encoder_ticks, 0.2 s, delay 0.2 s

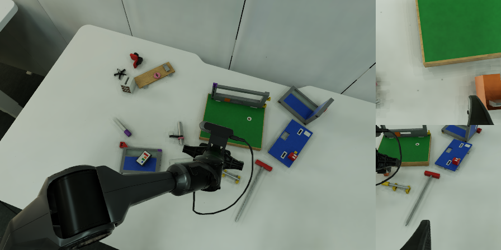R joints 3 1 -28 4 62 -3, 114 -285 281, 84 14 -53, 15 -99 -3, 100. L joints -48 131 -85 43 33 -82, 390 -9 43, 50 -1 -87, -1 -100 1, 35. Camera 164 -1 733, 38 13 -92, 31 -95 0
2080,2063,1728,2091,2753,2010,100,1503,3542,1083,2541,2427,1118,35

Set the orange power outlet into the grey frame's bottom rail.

2080,2063,1728,2091,2753,2010,100,1514,3578,1056,2561,2418,1106,36
